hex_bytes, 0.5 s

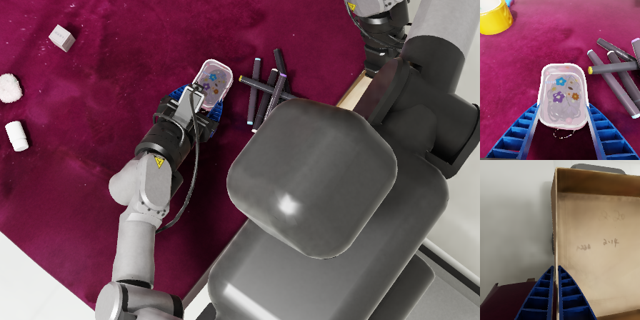R 337 1530 403, 30 83 -47, -63 -20 -75, 6. L -76 1461 362, 40 57 72, 87 0 -49, 62. Camera 1492, 0 99 15, 100 0 0

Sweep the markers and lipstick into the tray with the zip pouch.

800800800800800800FFF8158FE8538028008107F1
